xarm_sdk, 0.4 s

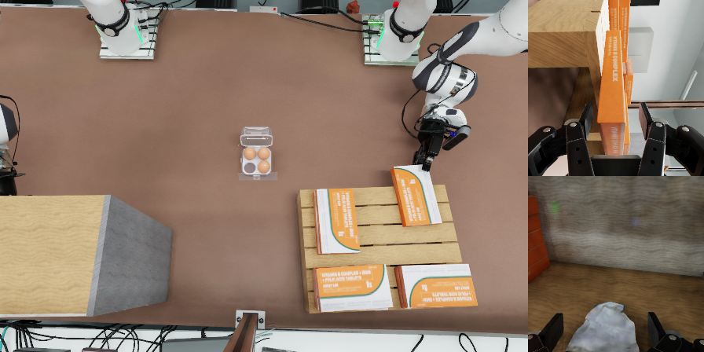R 799 -591 242, 91 22 -36, 24 -97 1, 88. L 543 517 117, 94 -35 0, 0 -1 100, 56. Camera 876 35 1040, -32 0 -95, -2 100 0
right.set_servo_cartesian([798.7, -591.5, 242.4, 179.2, -69.2, 14.4])
right.set_gripper_position(850)
left.set_servo_cartesian([543.2, 517.0, 117.1, 90.1, -0.8, 69.4])
left.set_gripper_position(541)

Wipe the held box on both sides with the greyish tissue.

right.set_servo_cartesian([805.1, -593.4, 239.1, 181.4, -67.9, 11.3])
right.set_gripper_position(464)
left.set_servo_cartesian([548.3, 519.5, 112.6, 90.3, 0.3, 69.4])
left.set_gripper_position(159)
